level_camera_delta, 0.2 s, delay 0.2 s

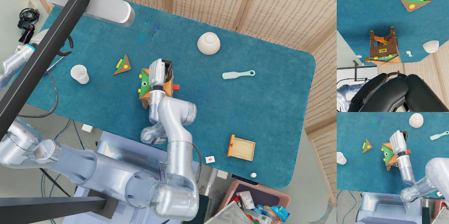R 8 1004 502, 37 79 49, -44 -31 84, 9, tips -18 93 110, -40 102 140, -39 76 93, -50 75 74, -64 75 60. L -380 943 553, 76 64 -11, 22 -10 97, 14, tips 9 96 116, 33 107 145, 30 72 85, 43 78 70, 57 75 56. Camera 1224, 0 95 30, 100 0 0

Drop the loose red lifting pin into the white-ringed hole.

R446503493490481486491t500500500 L500500500500500500501i500500500r500500500
